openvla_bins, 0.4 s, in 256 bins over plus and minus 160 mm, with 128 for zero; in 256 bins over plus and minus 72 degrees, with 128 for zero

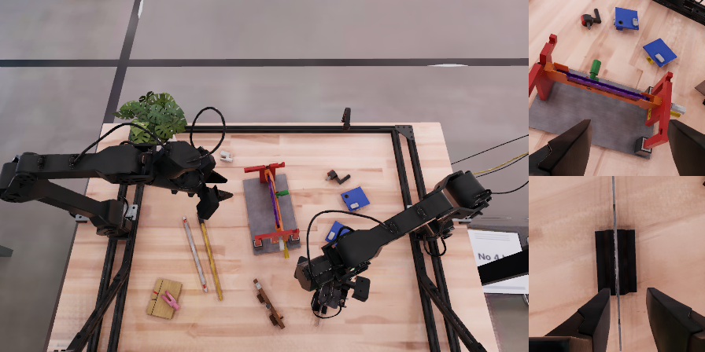R 160 296 895, -8 64 76, -95 -29 15, 20. L -95 30 833, 74 19 65, 35 71 -61, 44. Camera 1029, -1 -43 -90

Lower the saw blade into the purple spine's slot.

129 129 128 128 127 127 63 105 129 118 150 148 143 143
